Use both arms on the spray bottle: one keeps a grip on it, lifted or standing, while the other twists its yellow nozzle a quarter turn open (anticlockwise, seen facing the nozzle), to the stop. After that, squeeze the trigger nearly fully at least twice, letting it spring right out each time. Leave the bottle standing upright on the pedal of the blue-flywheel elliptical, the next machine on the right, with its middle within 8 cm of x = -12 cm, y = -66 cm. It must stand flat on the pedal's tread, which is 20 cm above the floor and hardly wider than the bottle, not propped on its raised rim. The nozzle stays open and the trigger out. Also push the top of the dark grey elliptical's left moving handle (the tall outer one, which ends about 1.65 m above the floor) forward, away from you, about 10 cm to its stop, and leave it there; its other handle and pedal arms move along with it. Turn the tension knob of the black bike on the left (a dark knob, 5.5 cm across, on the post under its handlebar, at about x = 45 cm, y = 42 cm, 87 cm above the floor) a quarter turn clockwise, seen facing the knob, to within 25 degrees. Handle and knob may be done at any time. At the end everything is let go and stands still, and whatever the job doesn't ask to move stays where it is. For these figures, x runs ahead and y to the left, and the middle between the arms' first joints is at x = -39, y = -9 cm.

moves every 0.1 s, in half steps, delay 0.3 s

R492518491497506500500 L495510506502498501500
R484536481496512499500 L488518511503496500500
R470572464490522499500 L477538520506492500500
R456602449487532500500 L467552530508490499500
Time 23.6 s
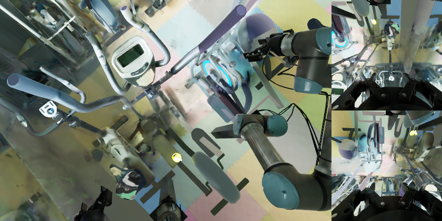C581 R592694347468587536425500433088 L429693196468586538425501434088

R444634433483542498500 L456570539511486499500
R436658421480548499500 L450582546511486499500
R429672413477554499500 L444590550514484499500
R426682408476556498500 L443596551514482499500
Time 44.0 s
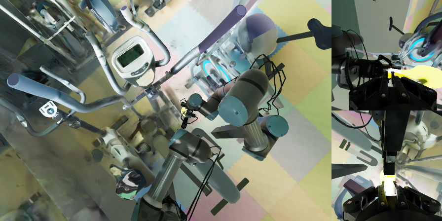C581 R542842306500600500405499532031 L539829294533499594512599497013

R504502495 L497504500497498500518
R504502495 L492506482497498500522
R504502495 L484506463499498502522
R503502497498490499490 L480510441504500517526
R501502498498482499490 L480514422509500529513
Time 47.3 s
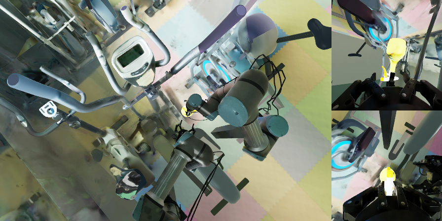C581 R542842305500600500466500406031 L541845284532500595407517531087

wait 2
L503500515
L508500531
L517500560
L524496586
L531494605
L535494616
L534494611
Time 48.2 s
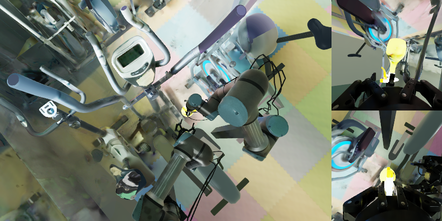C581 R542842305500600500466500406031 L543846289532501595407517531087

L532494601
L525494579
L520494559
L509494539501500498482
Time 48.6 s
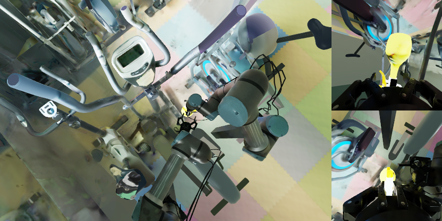C581 R542842305500600500466500406031 L546846301532501595407517531087

L500496524501500498482
L493496515501500498471
L488496508501500498471
L485498505500500500463
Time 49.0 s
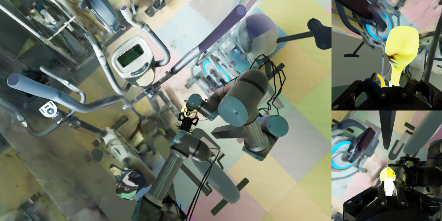C581 R542842305500600500466500406031 L548846307532501595407517531087

R501502496 L483496504502500501468
R502502494 L480496504502500501468
R504502495 L479494506502498501469
R505504494 L479492506500498500470
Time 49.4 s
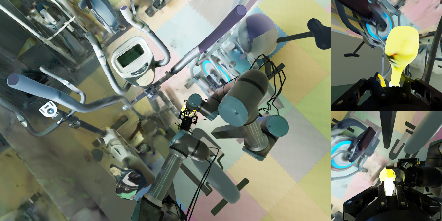C581 R542842306500600500466500406031 L548846308533500594407518532071

R505504494 L481490507500498500472
R508504494 L482490508501498498473
R508504494 L485488508501498498475
R508504494 L488488508501498498478
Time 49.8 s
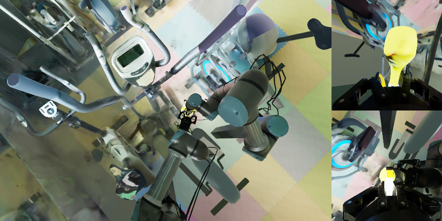C581 R541841306499600500466500406031 L547846307533501594407517533066

R508504494 L495492506501498498480
R508504494 L495492506501498498480
R508504494 L495492506501498498480
R508504494 L495492506
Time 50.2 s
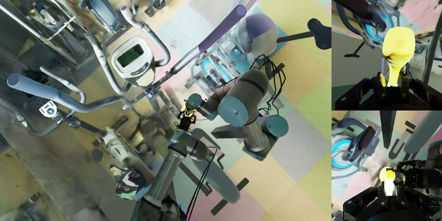C581 R541841306499600501466500406031 L546846307533501594407517533060

R508504494 L495492506
R508504494 L495492506
R508504494 L495492506
R508504494 L492492506
R508504494 L491492508
R508504494 L489490507
R508504494 L489490507
R508504494 L489490507
R508504494 L489492507
R508506494 L491492508
R508506494 L491492508
R508506494 L491492508
R509506492 L491492508
R509506492 L492492506
R511506493 L492492506
R511506493 L498490506504494498490
R511506493 L503488508504494498490
R509506492 L510486506504494498514
R509506492 L519486506504494498510
R508506491 L519486506504496498527
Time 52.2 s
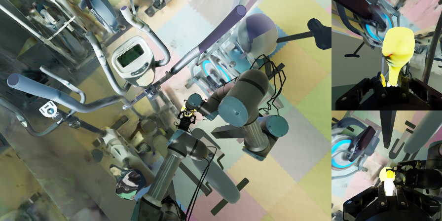C581 R541841306499600501466500406031 L546846308533501594407517532059

R508506491 L518484507504498498527
R507504492 L515486507504500498528
R507504495 L502492507503498500514
R505504497 L503492505503500500510
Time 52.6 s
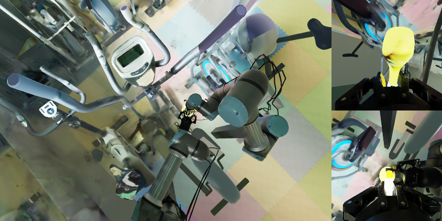C581 R541841306499600500466500406031 L548845308531500595406518531074

L502494504
L502494504
L500496503
L502496501
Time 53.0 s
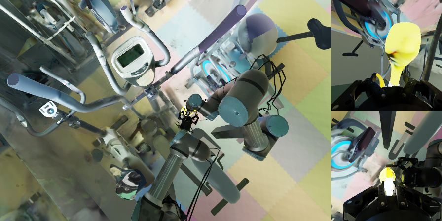C581 R542842305500600500466500406031 L548845308531499595406517530088

hold
hold
hold
hold
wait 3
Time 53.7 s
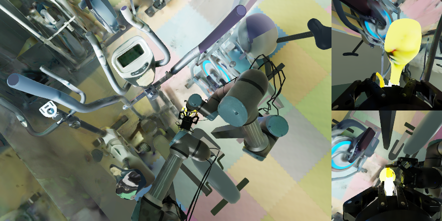C581 R542842305500600500466500406031 L548844309531499595406517531088

L498506496497502500482
L497510495496502502482
L492510493496502502470
L490508497497502500470
L486506498497500500463
L483504498498500499469
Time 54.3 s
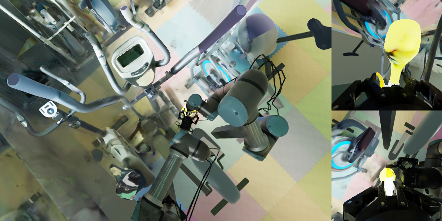C581 R542842305500600500466500406031 L548844308532499595407517531077

L477500502500500500470
L475498505500498500472
R503500497 L475496505500498500473
R505502497 L476494506500498500475
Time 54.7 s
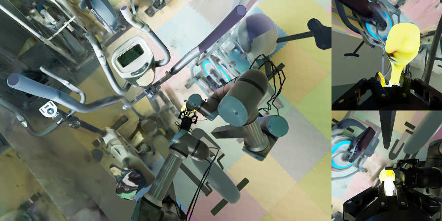C581 R542842305500600500466500406031 L548845308533500594407518532067

R505502497 L479494506500498500476
R508504497 L482494506500498500478
R510504495 L483494504500496500478
R510504495 L485494505500496500480
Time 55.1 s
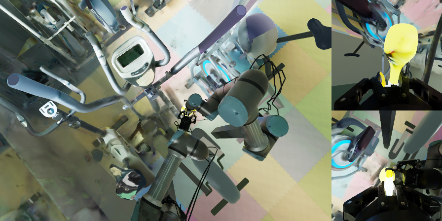C581 R541841306499600500466500406031 L546845308533500594407517533062

R511504493 L486494504500496500481
R511504493 L486494504501496498481
R511504493 L488494505
R511506493 L488494505
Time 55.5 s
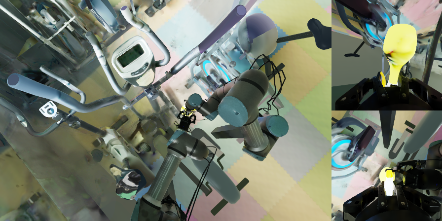C581 R541841306499600500466500406031 L546845308533501594407517533059

R511506493 L488496505
R511506493 L488496505
R511506493 L485496505
R511506493 L485498505
R511506493 L482500506
R511506493 L482500506
R512506492 L483500504
R512506492 L483500504
R512506492 L485502503
R512506492 L485502503
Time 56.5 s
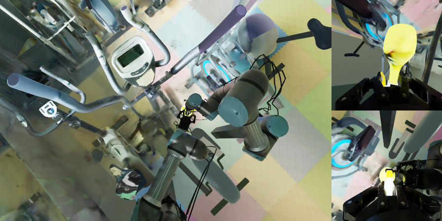C581 R540841306498600501466500406031 L545844308533500594407518533059

R512506492 L485502503
R512506492 L485500503
R512506492 L485500503
R513506490 L485500503
R513506490 L498504499
R513506490 L515506495
R513506490 L522506493500496500514
R512506492 L529504493500498500510
R508504494 L527502497500498500527
R504504495 L521500500500500500527
L516500500500500500527
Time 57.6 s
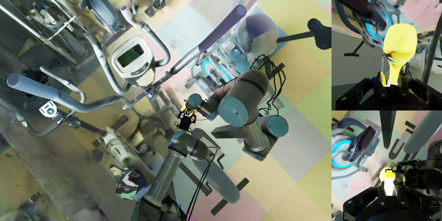C581 R542842305500600500466500406031 L547845308532500595407518531060

L506502502499500502516
L497502482500500500509
L487500460
L472500418
